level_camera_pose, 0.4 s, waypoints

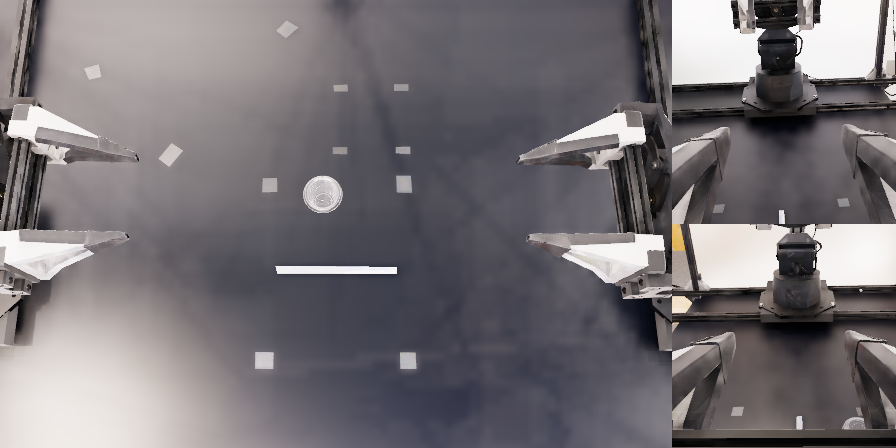R 158 515 169, -100 -2 -2, -2 2 100, 60. L -176 507 169, 100 0 -3, -3 1 -100, 60. Camera 814, -1 96 28, 100 1 0
R540629292400498498498502600060 L456627292600500497497501400060

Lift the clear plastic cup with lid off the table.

R521664304402519510511501599060
